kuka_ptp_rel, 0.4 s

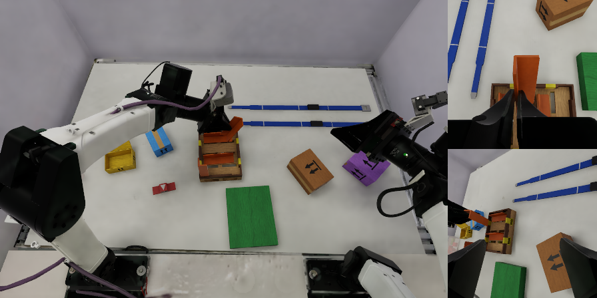R joints -24 57 38 -7 -50 21, 300 -287 215, 83 47 -29, 19 -74 -65, 91. L joints -27 107 77 -15 51 36, 367 1 148, 8 -89 -44, -100 -10 2, 3. Camera 9 3 706, 45 1 -89, 2 -100 -1

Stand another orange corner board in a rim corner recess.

R: GRIP(91.8)
L: PTP_REL {A1 2.96, A2 14.63, A3 -8.23, A4 44.68, A5 3.01, A6 -24.19}
L: GRIP(0.0)
